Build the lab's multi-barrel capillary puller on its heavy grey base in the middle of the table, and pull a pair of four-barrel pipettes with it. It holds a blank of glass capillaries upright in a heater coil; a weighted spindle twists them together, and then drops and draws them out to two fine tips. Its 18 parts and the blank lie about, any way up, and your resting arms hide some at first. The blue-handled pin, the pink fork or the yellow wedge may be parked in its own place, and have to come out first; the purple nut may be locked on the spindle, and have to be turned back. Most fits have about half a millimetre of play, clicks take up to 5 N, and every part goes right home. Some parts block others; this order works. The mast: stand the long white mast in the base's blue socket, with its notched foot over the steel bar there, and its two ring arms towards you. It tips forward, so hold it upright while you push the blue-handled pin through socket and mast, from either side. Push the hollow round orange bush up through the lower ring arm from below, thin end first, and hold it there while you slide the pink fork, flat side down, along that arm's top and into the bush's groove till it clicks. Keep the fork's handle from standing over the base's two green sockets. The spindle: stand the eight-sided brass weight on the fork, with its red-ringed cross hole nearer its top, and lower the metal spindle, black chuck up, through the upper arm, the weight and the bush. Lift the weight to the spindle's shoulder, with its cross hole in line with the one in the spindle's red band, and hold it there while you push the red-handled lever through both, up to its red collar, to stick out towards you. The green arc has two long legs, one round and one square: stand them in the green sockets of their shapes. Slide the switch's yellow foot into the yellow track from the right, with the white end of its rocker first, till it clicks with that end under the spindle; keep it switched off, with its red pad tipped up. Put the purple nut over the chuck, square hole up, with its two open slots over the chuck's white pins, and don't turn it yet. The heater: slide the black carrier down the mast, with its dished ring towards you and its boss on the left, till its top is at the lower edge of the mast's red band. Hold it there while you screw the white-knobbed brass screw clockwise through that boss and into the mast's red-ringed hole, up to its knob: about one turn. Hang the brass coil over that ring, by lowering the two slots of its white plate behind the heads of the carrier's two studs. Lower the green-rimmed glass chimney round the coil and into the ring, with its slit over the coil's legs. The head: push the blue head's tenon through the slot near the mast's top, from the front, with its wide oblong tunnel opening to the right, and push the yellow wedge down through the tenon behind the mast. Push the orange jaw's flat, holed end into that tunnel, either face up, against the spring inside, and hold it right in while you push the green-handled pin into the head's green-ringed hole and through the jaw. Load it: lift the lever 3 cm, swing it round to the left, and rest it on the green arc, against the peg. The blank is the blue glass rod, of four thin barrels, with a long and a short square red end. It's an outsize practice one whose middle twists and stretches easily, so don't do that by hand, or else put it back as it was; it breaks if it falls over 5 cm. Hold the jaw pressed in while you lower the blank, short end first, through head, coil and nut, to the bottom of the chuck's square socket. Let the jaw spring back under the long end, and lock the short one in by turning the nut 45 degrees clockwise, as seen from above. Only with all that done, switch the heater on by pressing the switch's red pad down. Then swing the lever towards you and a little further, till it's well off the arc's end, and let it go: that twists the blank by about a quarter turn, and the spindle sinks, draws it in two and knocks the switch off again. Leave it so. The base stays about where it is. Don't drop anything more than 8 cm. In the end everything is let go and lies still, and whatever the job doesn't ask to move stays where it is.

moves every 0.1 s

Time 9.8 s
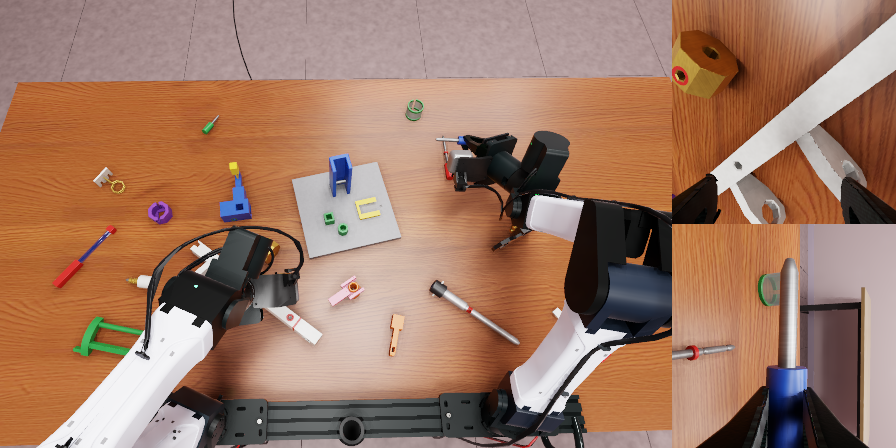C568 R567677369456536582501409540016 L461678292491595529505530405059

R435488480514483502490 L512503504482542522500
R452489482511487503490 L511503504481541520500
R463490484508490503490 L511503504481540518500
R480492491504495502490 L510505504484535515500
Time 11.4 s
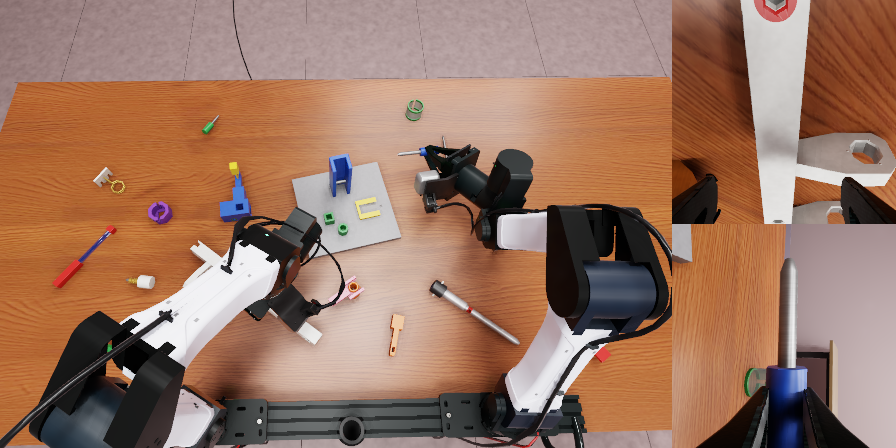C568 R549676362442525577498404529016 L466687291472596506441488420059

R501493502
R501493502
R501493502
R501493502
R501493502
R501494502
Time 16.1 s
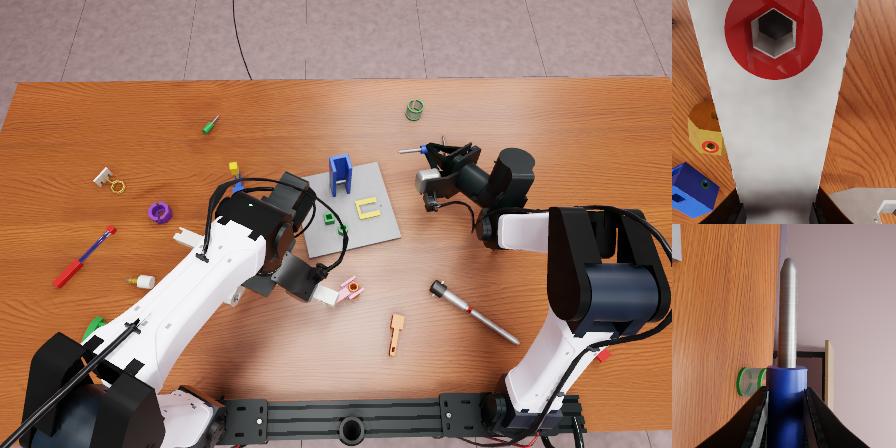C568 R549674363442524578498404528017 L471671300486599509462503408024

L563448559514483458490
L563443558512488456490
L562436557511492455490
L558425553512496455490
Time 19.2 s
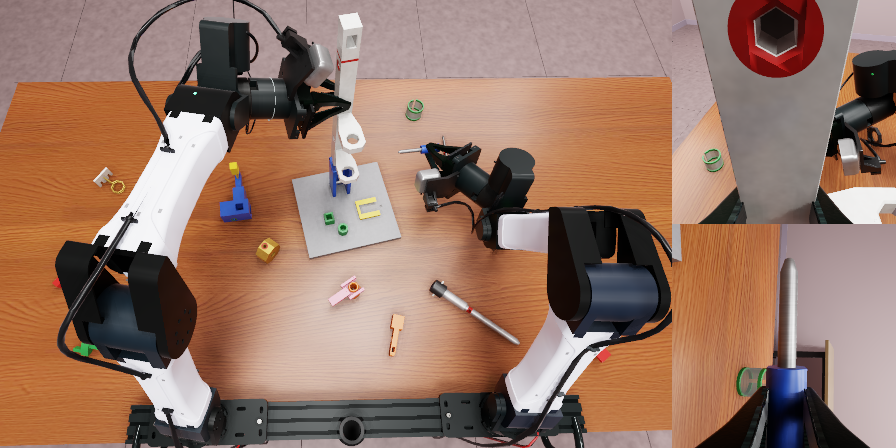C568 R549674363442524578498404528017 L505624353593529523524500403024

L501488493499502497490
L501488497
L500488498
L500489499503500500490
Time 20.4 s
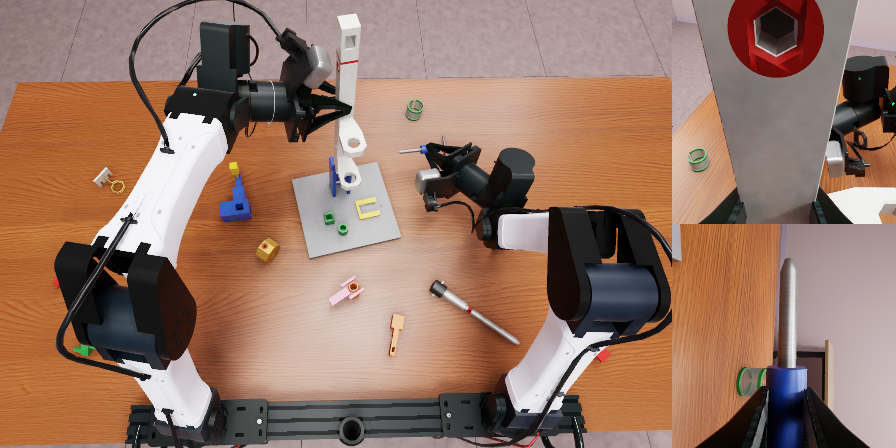C568 R549674363442524578498404528017 L506625351594528521523496403024

L500488501505500500490
L500488501505500500490
L500482501507500500490
L500477501509499500490
L500483501507500500490
L500490501504500500490
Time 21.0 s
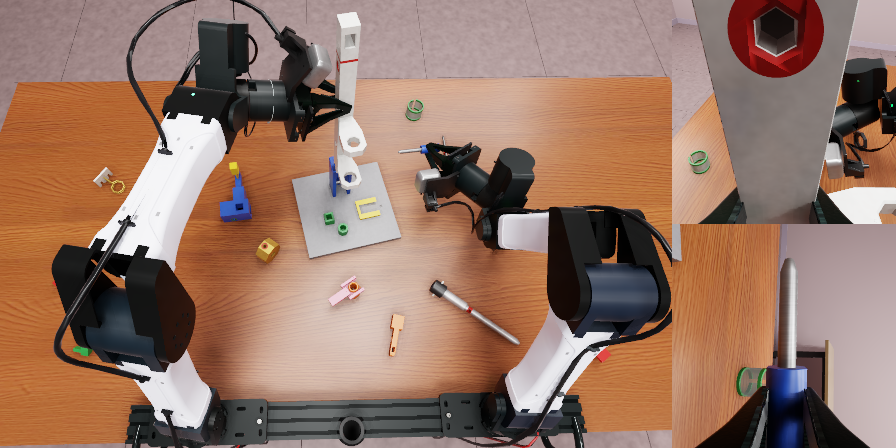C568 R549674363442524578498404528017 L506623351594528521523496403024

L500493502503500500490
L500493503503500500490
L500493503503500500490
L500493503504500500490
L500493503504500500490
L500493503504500500490
L500493503504500500490
L500493503504500500490
L500493503504500500490
L500493503503500500490
L500493503503500500490
L500494502
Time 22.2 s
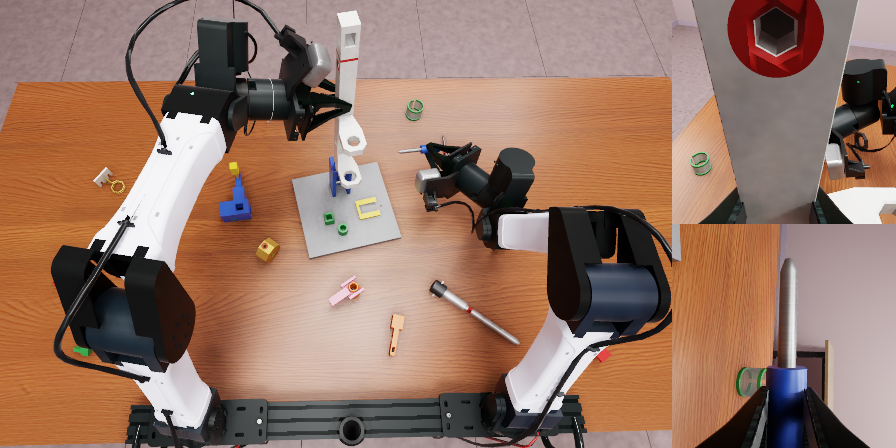C568 R549674363442524578498404528017 L506623351594528521523497403024

L500496502
L500496502
L500496502
L500496502
L500496502
L500496502
L500496502
L500498502
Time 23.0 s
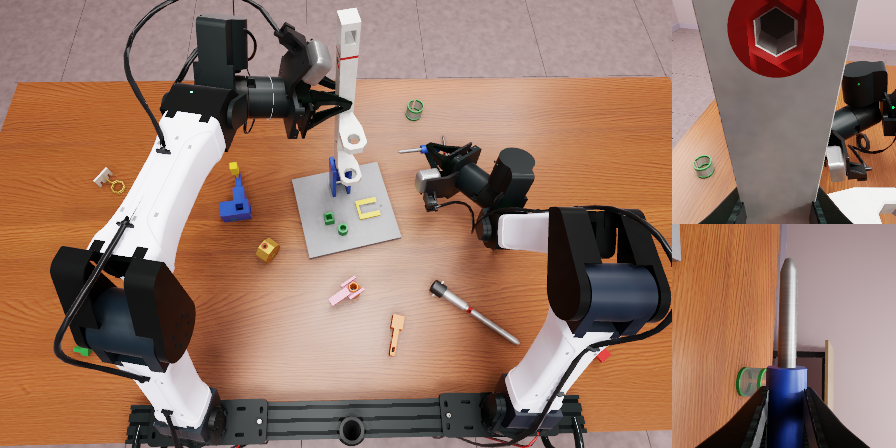C568 R549674363442524578498404528017 L506621351594527522523499403024

hold
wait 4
R488501498501498500490 L499505502
R475501497501497499490 L499508503499499499490
R460502493500495499490 L499510503
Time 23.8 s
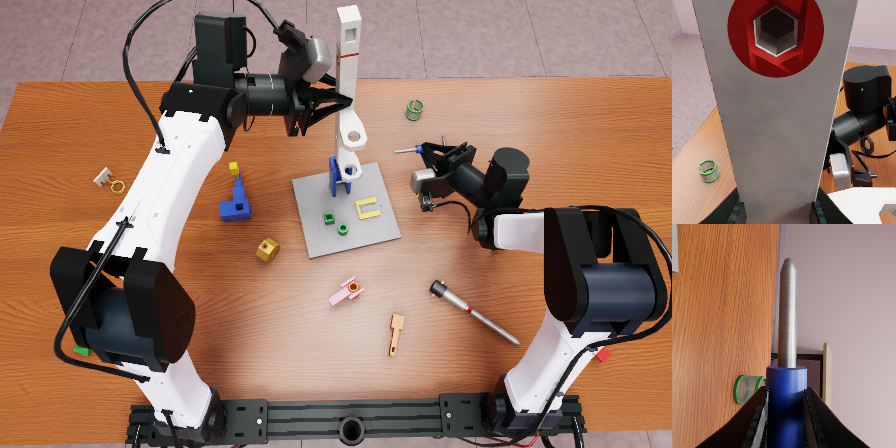C568 R544673362440524577496404527017 L506620352594526523523503403024

R452503490500495499490 L499515501497499499490
R458502490500496499490 L498518499494499500490
R465503490500498499490 L498518498493499500490
R482503494 L498515498494499500490
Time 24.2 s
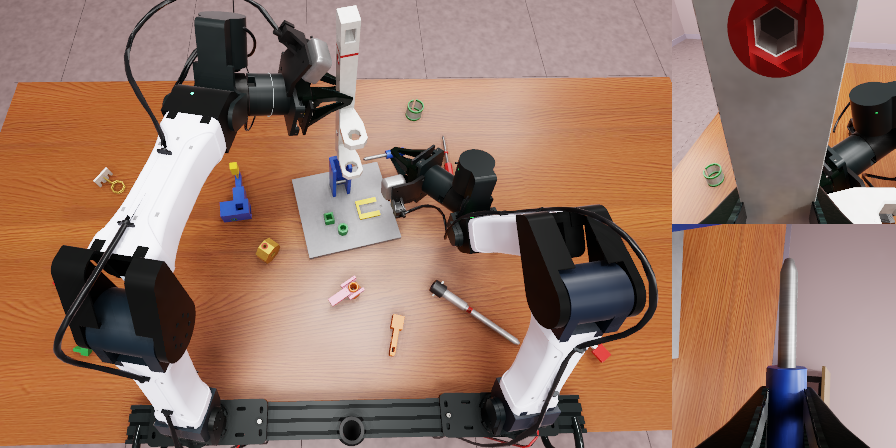C568 R529673360435524573493404526017 L506620353594525523523504403024

R493503496 L498515498494499500490
R501503497 L498515498494499500490
R501504497 L498514499495499500490
R500503496 L498514498495500500490
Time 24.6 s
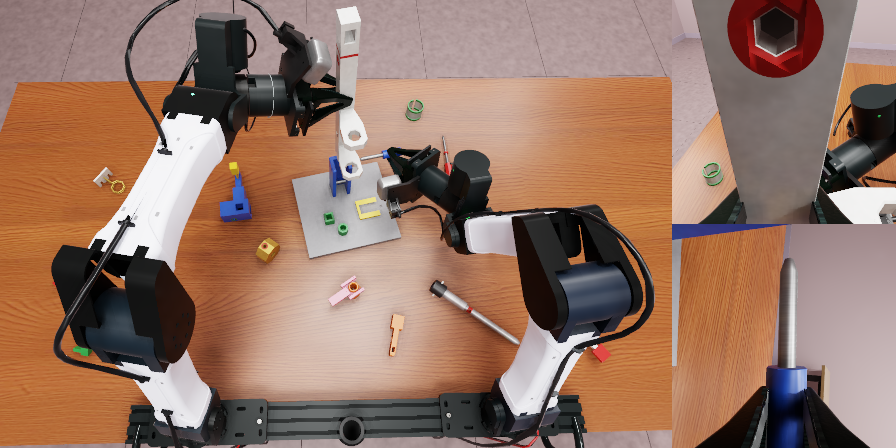C568 R529673360436524573493404526017 L506621353594525523523503403024

R500503496 L498514498495500500490
R500503496 L498514498494499500490
R500504496 L498514498494499500490
R500504496 L498514499494499500490
R500503496 L498514498495499500490
R500503496 L498514499495499500490
R500503496 L498514498495500500490
R500503496 L498513498494499500490
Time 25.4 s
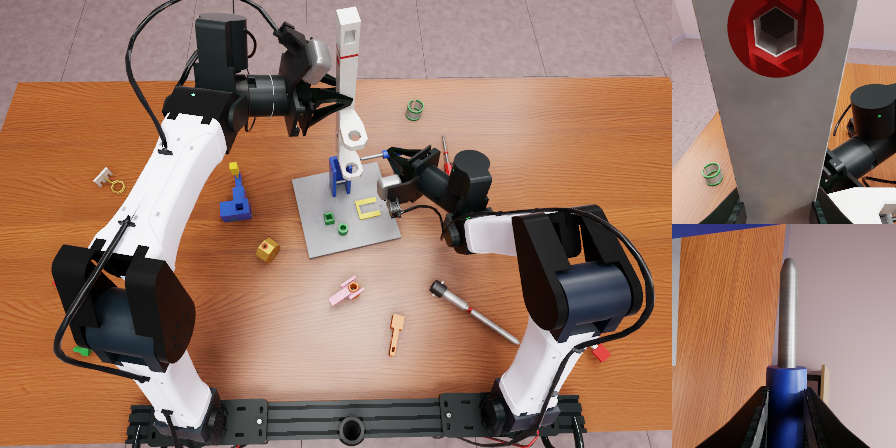C568 R529673360436524573493404526017 L506621353594525523523503403024

R500504496 L498513498495499500490
R500503496 L498513498495499500490
R500505496 L498513498495500500490
R500505495 L498513498495499500490
R500505495 L498513498495499500490
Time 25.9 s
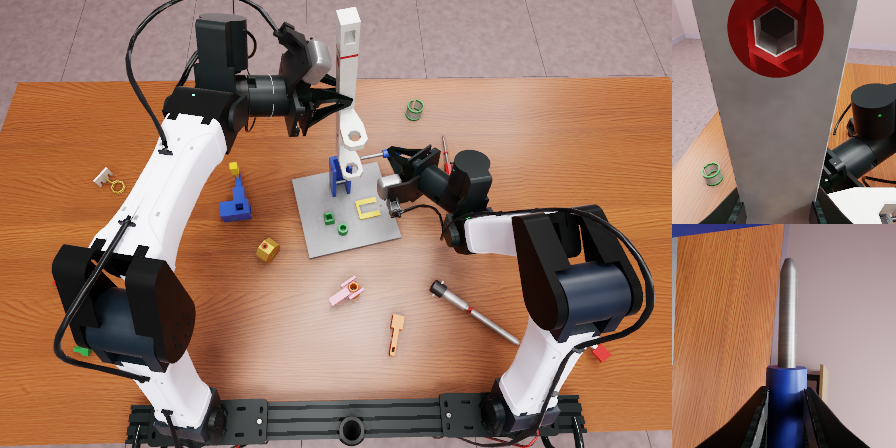C568 R529673360436523574494403525017 L506621353594525523523503403024

R500505495 L498513498494499500490
R500505495 L498512498494499500490
R500505495 L498512498495499500490
R499504496 L498512498495499500490
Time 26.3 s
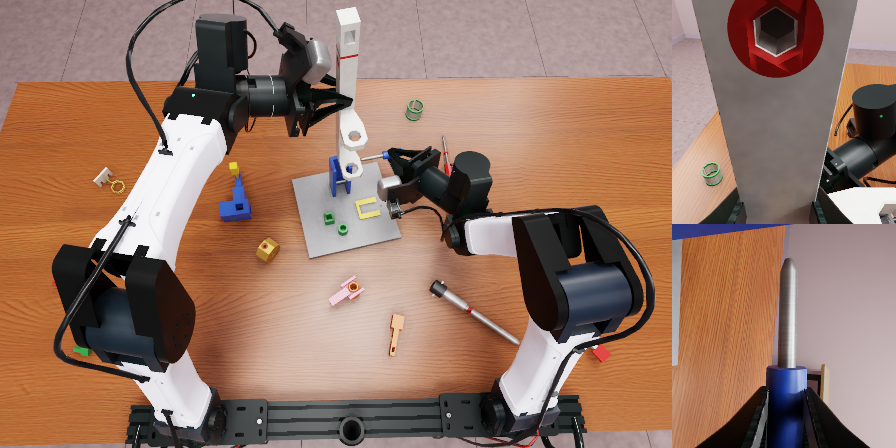C568 R529674359437524574494404526017 L506621353594525523523503403024

R499503498 L498512498495500500490
R499502499 L498512498495500501490
R499502499 L498512498495499500490
R499502499 L498511499496499500490
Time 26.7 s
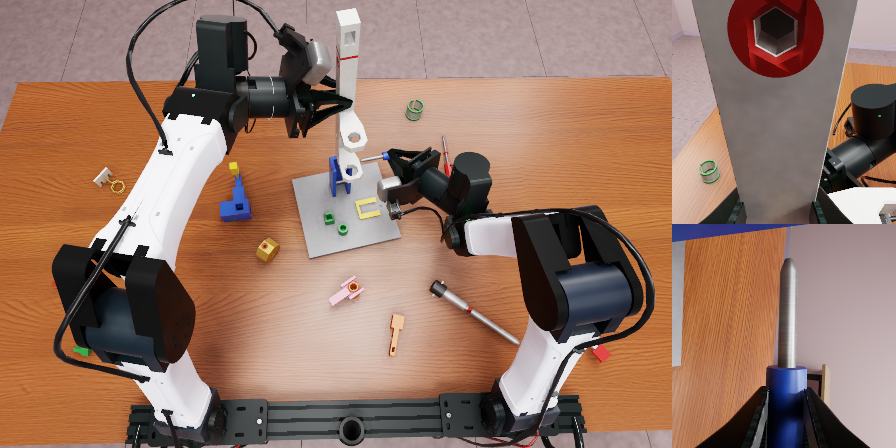C568 R529674359437524574494404526017 L506622352594525523523502403024

R499502499 L498510500496499500490
R499502499 L498512499495499500490
R499502499 L498512499495499500490
L498512499495499500490
L498512499495499500490
L498512499495499500490
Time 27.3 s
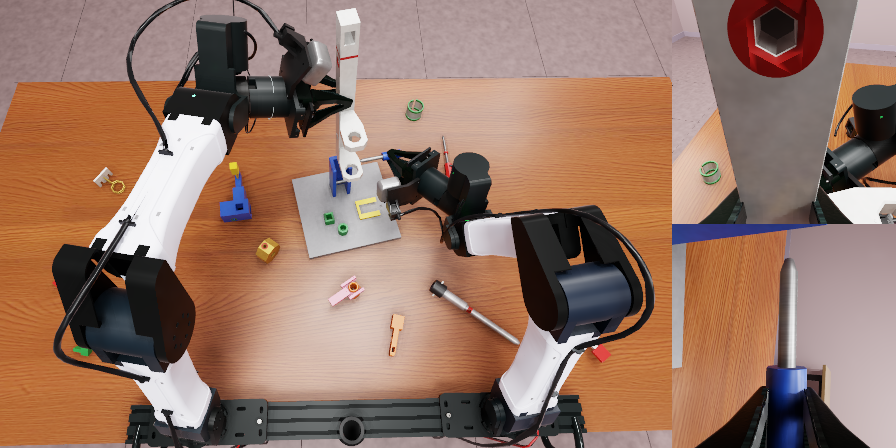C568 R529674359436524573494404526017 L506622352594525523523502403024

L498510499496500500490
L498507499
L499504499
L500504499
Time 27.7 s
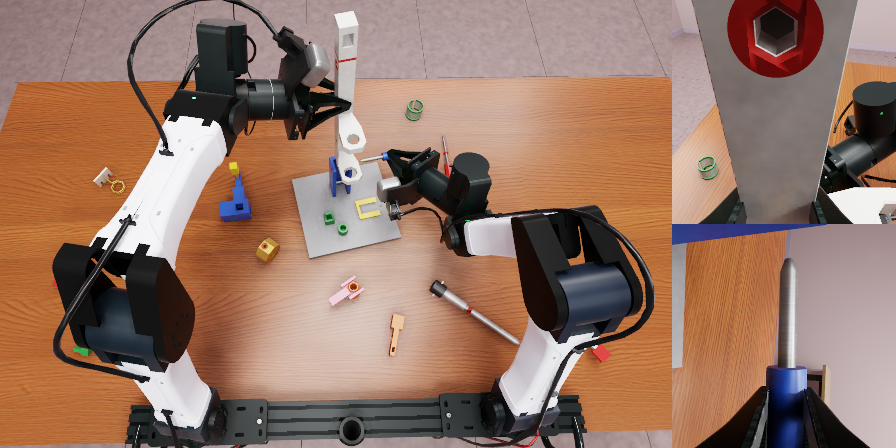C568 R529674359436524573494404526017 L506623352594526523524500403024

L500504499
L500504499
L500503498
L500502497499500501490
L500504497
L500504497
L500503498
L500501498
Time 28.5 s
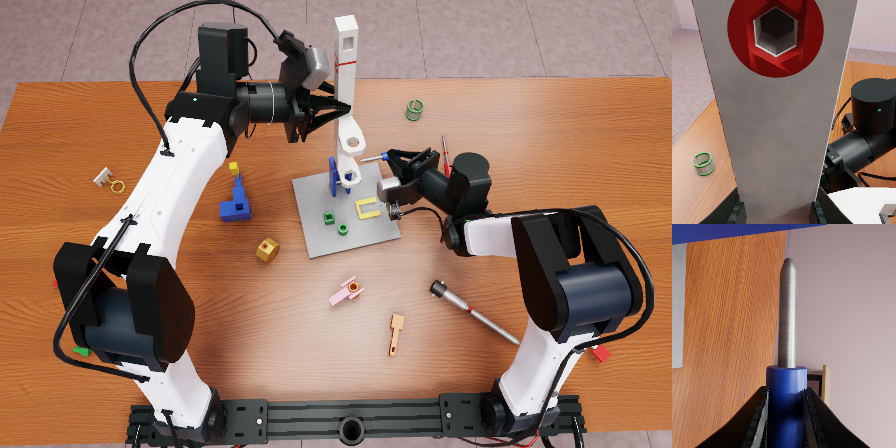C568 R529674359436524573494404526017 L505625352594526522523498403024

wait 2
L500498499
L500498499
L500498499
L500498499
L500498499
L500498499
L500498499
L500498499
L500498499
L500498499
L500498499
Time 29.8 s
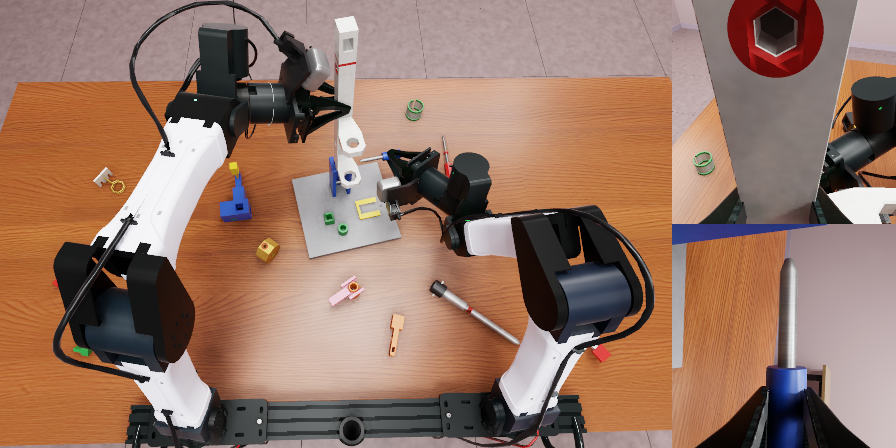C568 R529674359436524573494404526017 L505625352594526522523499403024

L500498499
L500498499
L500498499
hold
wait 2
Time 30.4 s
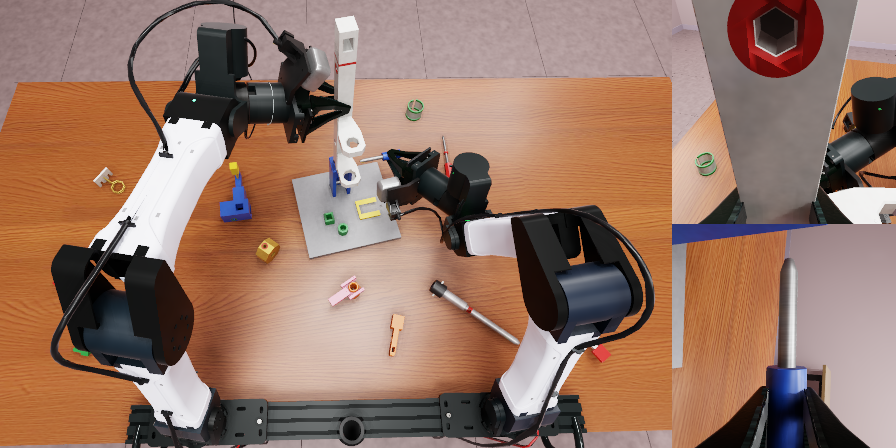C568 R529674359436524573494404526017 L505624352594526523524500403024

hold
L501503500
L501503501
L501503500
L501498500
L501494500
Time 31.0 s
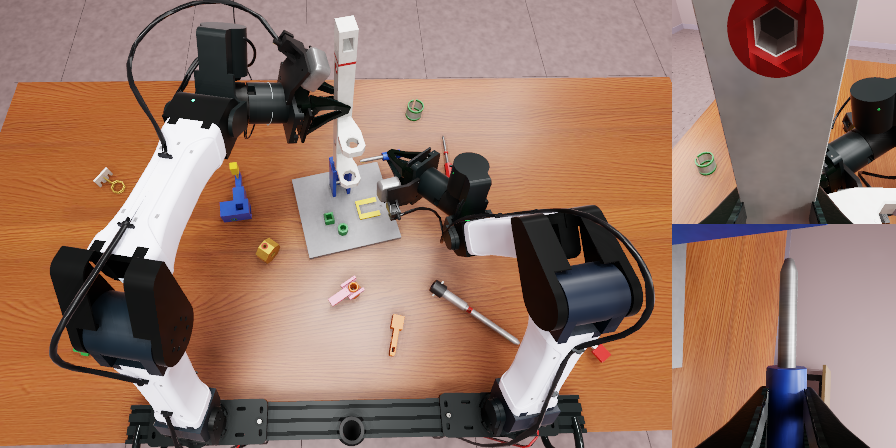C568 R529674359436524573494404526017 L505624351594527523524499403024

L501494501
L501492502
L501494502
L501497502
L501498502
L501500502
L501500502
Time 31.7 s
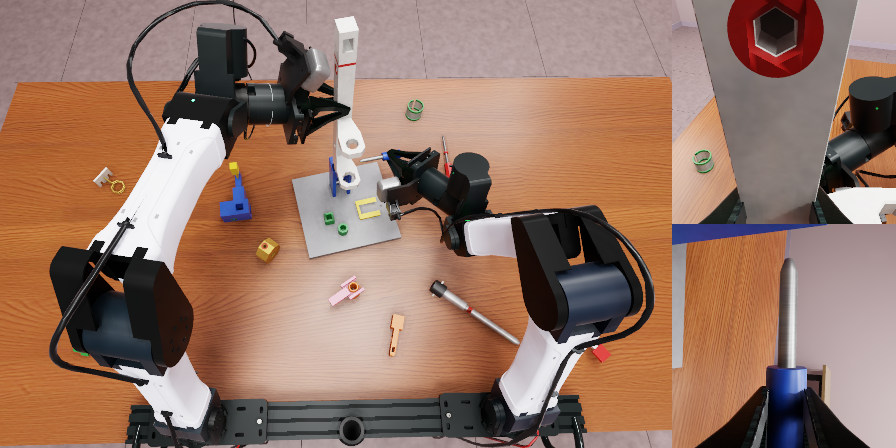C568 R529674359436524573494404526017 L505624351594527523524498403024

L501501502
L501501502
L501501502
L501501502
L501501502
L501501502
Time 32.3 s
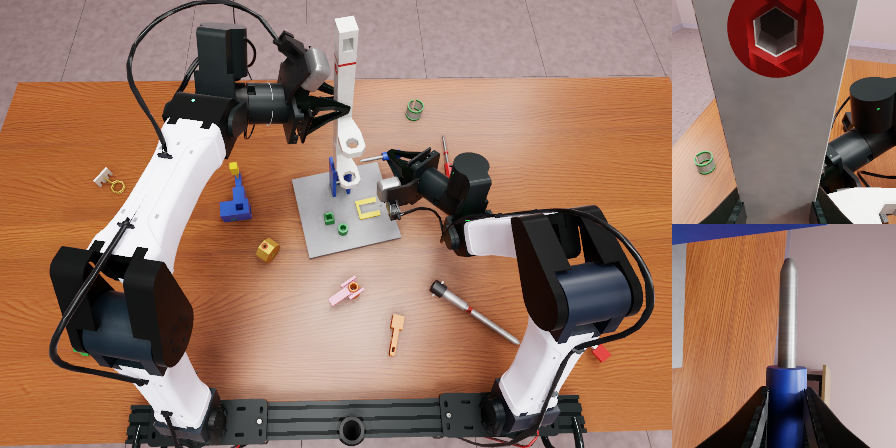C568 R529674359436524573494404526017 L505624351594527523524499403024

hold
L501502501
L501502501
L501502500
L501502500
L501502501
L501502501
L501502500
L501502500
L501502500
L501502500
L501503500
L501502501
L501503500
L501503500
L501503500
L501503500
L501503500
L501498500499499500490
L500494500
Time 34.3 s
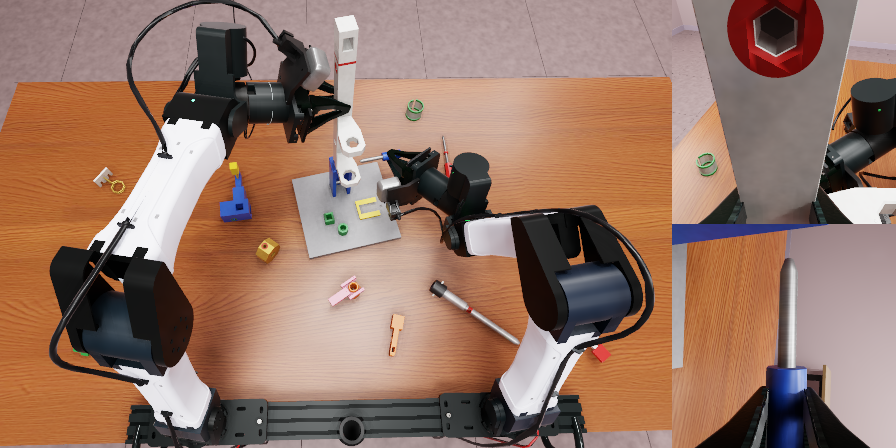C568 R529674359436524573494404526017 L505624351594526523524500403024

L500494500
L500494500
L501497500
L501499500
L500501500
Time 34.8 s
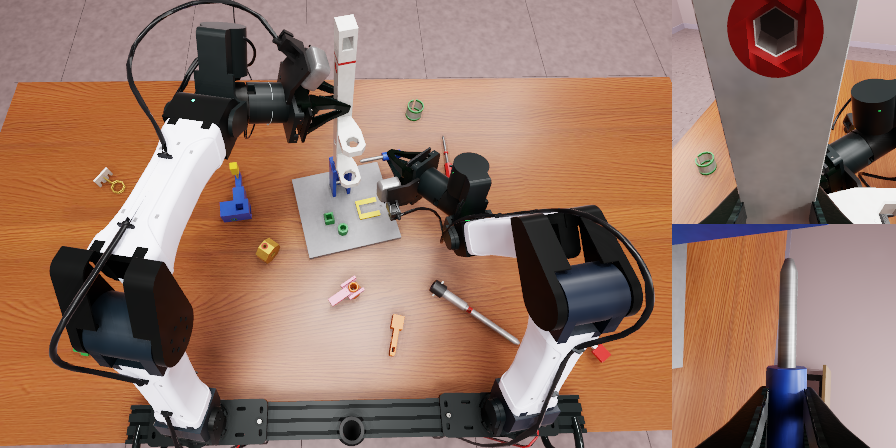C568 R529674359436524573494404526017 L505624352594527523524499403024

L500502500
L500502500
hold
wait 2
L500503500
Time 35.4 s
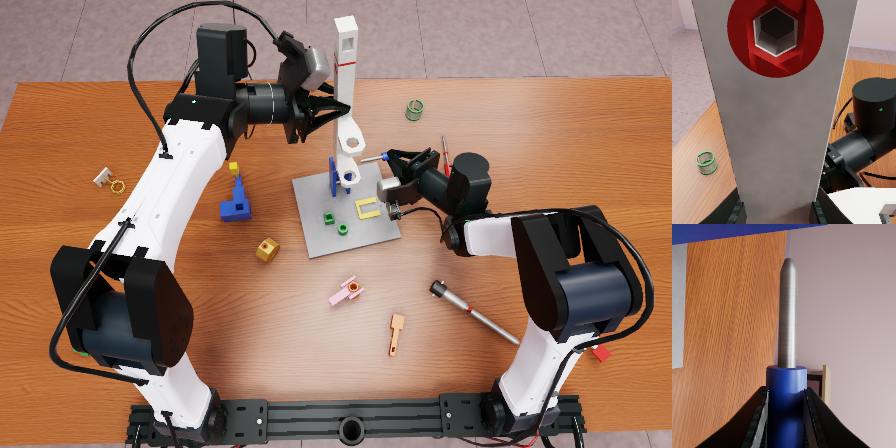C568 R529674359436524573494404526017 L505625352594526524525499403024

L500506500
L500506499
L500508500499498501490
L499508500
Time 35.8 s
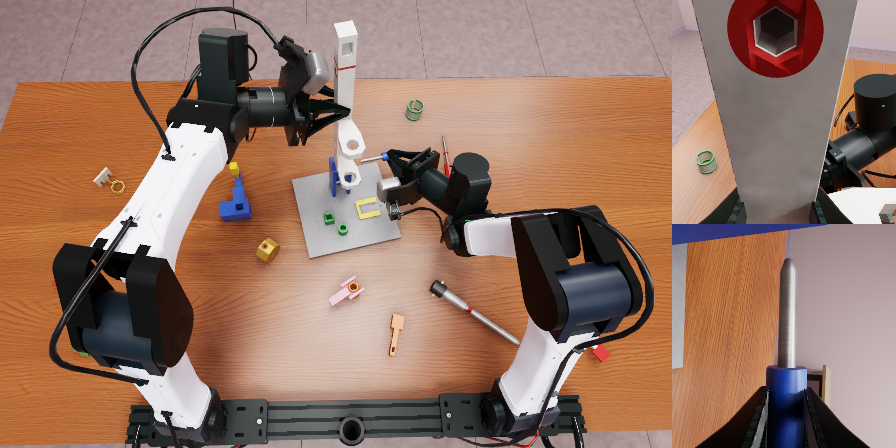C568 R529674359436524573494404526017 L505627352594526524525499403024

L499509501498498501490
L498509501498498502490
L498510502497497502490
L498512502497497502490
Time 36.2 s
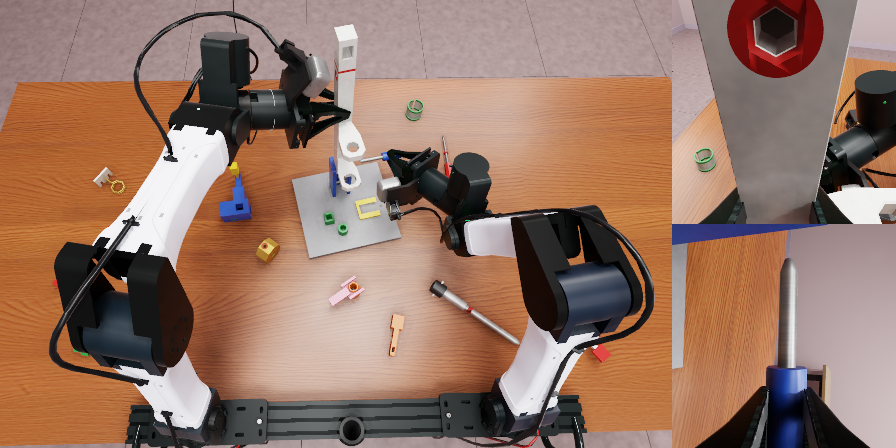C568 R529674359436524573494404526017 L505628352594526524525499403024

L498515502496497503490
L498515503496497503490
L498516503496497503490
L498519504496497503490
L497522504495496503490
L497524504495496503490
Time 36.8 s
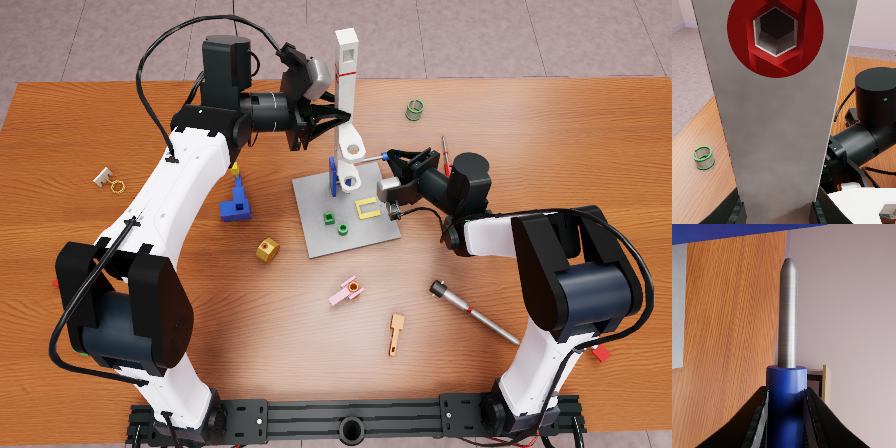C568 R529674359436524573494404526017 L506629351593526524525499403024

L498527504495496503490
L498530504495497504490
L498530505494497504490
L498533505494497504490
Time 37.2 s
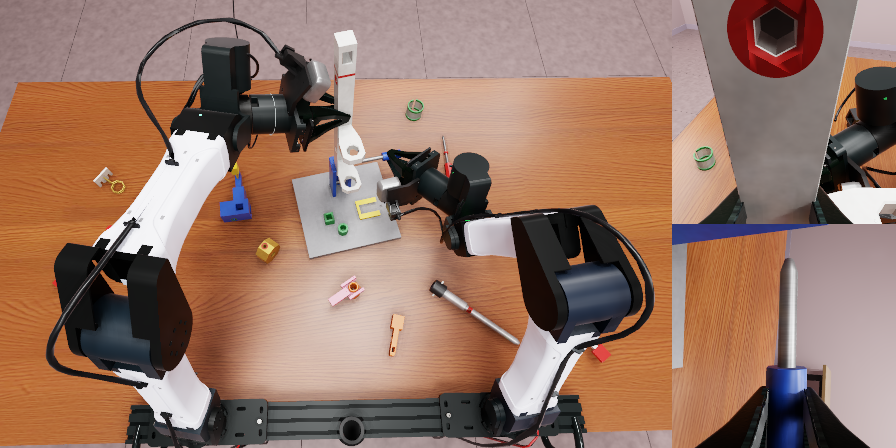C568 R529674359436524573494404526017 L505629351593526524525499403024

L497535505494497504490
L497538505494497504490
L498536505494497504490
L498534506494497504490
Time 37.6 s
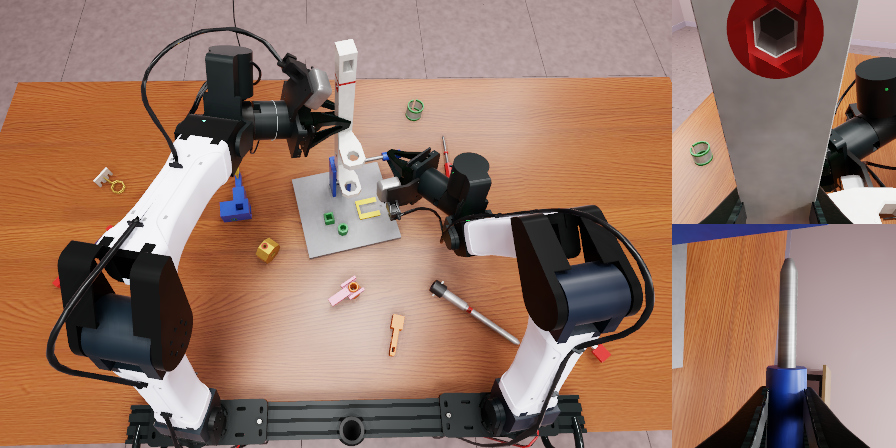C568 R529674359436524573494404526017 L506632350593527524525499403024

L498533506495497503490
L497535507495497503490
L497534506494497503490
L498533506494497503490
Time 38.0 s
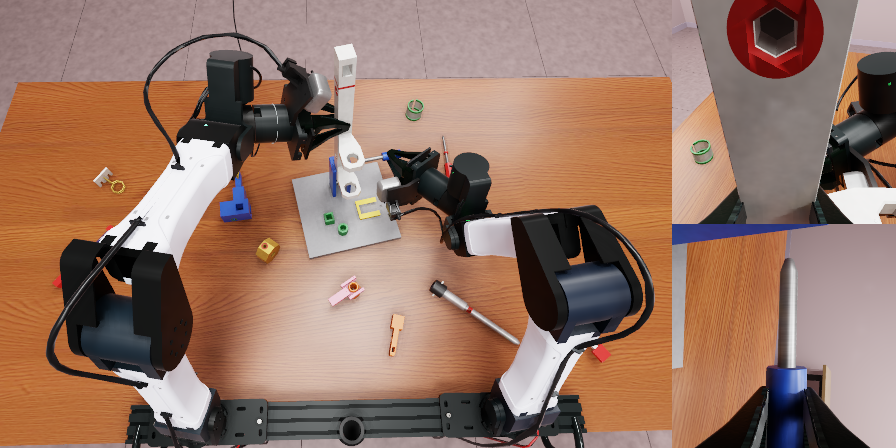C568 R529674359436524573494404526017 L505634351593526525525500403024

L498536506494497504490
L498537506494497504490
L498538506494497504490
L498541506493497504490
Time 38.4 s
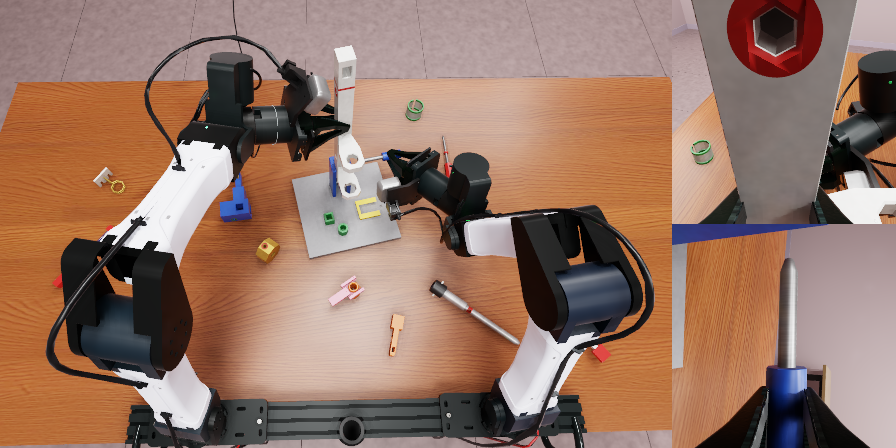C568 R529674359436524573494404526017 L505635350594526525525500403024

L498543506493497504490
L498544506493497504490
L498544506493497504490
L498545506492497504490
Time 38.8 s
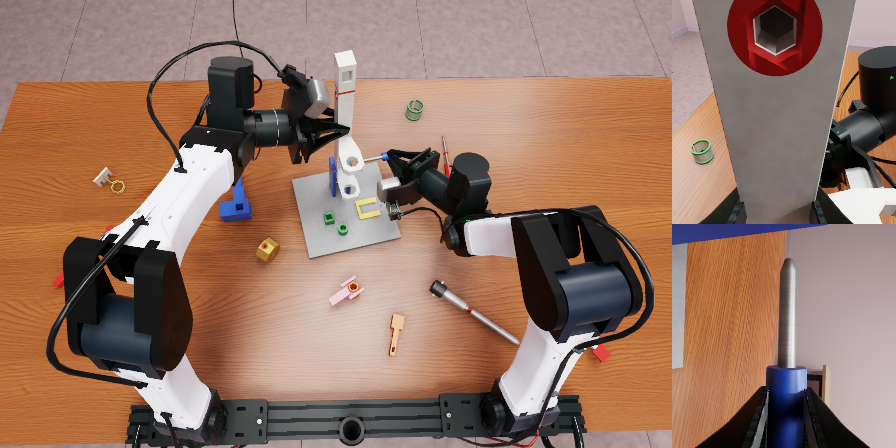C568 R529674359436524573494404526017 L505636350594525525525501403024

L498547506492497504490
L498548506492497504490
L498548506491497505490
L498550506491497505490
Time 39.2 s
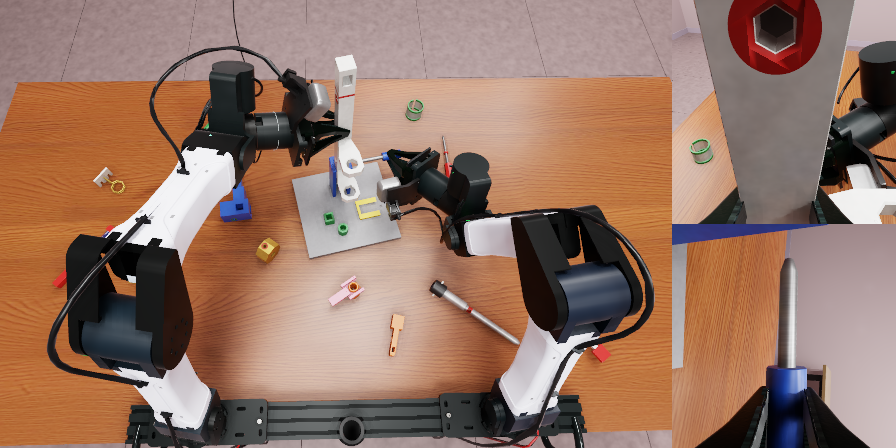C568 R529674359436524573494404526017 L506639350594525525525501403024

L497550506491497505490
L497544505493497504490
L497540505493497504490
L497539505493497504490
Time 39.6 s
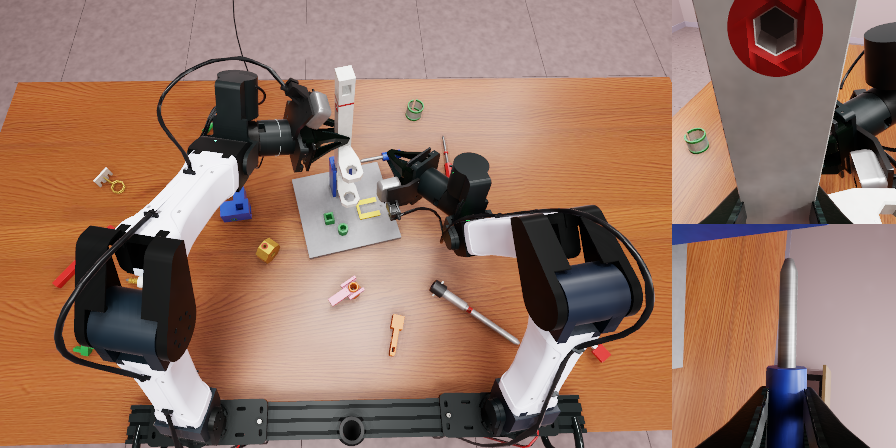C568 R529674359436524573494404526017 L506643350594526524525500403024

L497538505494496504490
L497540504494496504490
L497538504493497504490
L497539504492497504490
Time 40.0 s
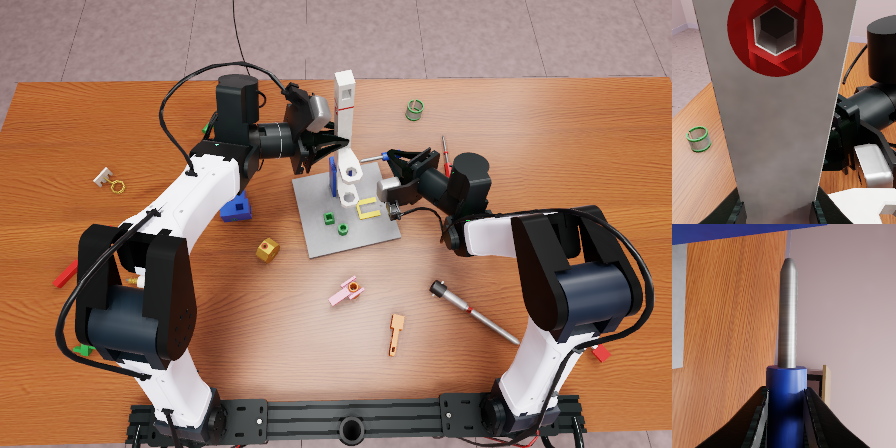C568 R529674359436524573494404526017 L505645351593525525525501403024

L497540504491496505490
L496543504490496505490
L496545504489495506490
L495548504488495506490
L495551504487495506490
L495553504486494506490
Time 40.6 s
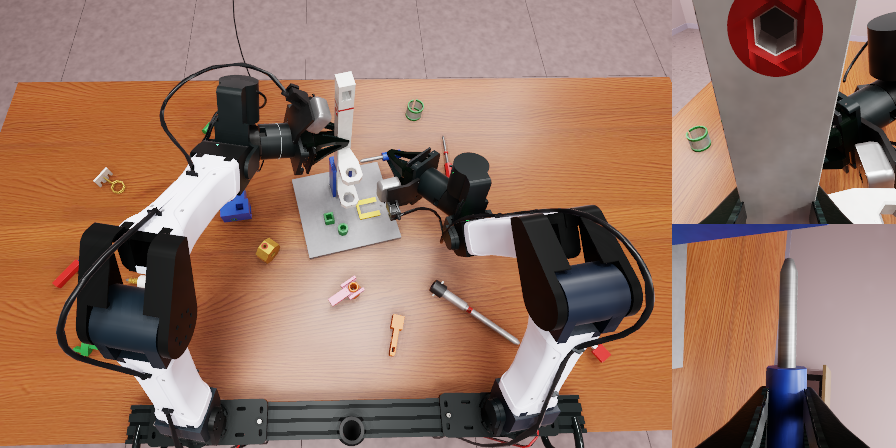C568 R529674359436524573494404526017 L506646351593525525525502403024

L495553503486494507490
L495549503487494506490
L495545503488495506490
L496543503488495505490
L496538503489496505490
L497536502490496504490
L497532503491496504490
L497530502491497503490
L497527503492497503490
L498524502493497503490
L498522502493498502490
L499519502494498502490
L499516502495499501490
L499513502496499501490
L500510502496499501490
L500509502497500500490
L500508502497500500490
L500509502497500500490
L500509502497500500490
L500509502497500500490
L500509502497500500490
L500509502497500500490
L500509502497500500490
L500508502497500500490
L500508501497500501490
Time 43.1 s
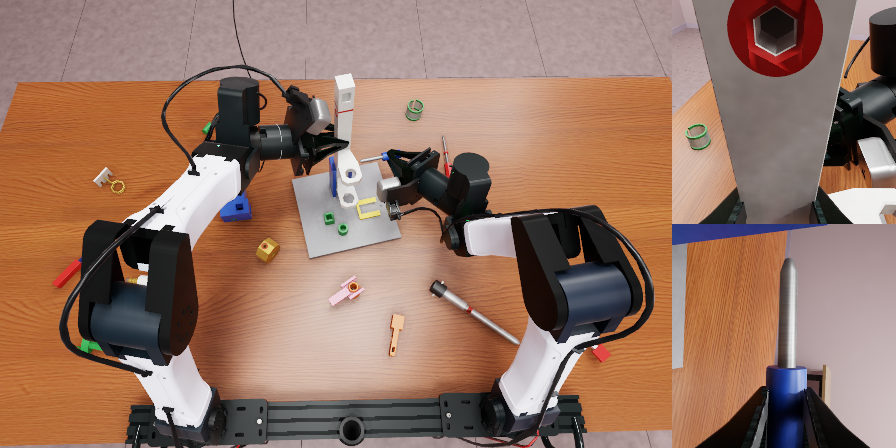C568 R529674359437524573494404526017 L505647351594526525525502403024

L500505501
L500505501
L500505501
L500505501
L500505501
L500505501
L500505501
L500505501
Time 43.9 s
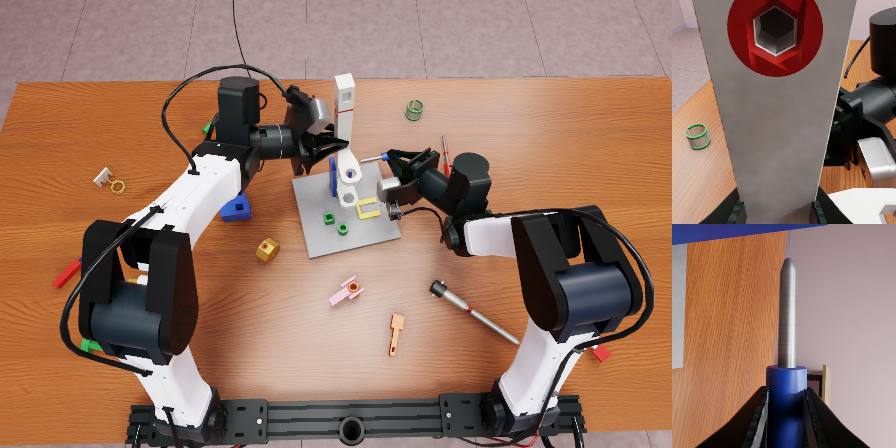C568 R529674359437524573494404526017 L505647351594526524525502403024

L500505501
L500505501
L500505500
L500504500
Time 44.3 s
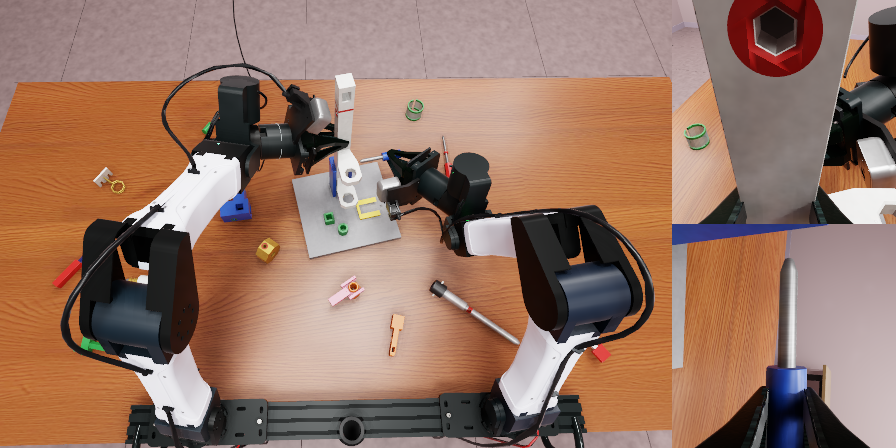C568 R529674359437524573494404526017 L506647351594526524524501403024

L500504500
L500504501
L500504501
L500504501
R498498496500499501490 L499503502
R495497493499498502490 L498503503
R492497492 L498503503
R490496494 L499503502
R491494495 L499503502
